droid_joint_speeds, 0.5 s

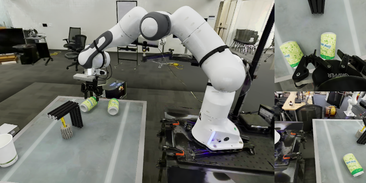R joints -22 49 0 -83 17 127 71, 671 -219 54, 4 25 -97, 96 -27 -3, 88. Camera 287 593 573, 9 -88 -47, -99 -11 1

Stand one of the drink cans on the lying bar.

[0.00, 0.03, 0.01, -0.01, 0.01, 0.05, 0.00, 0.01]
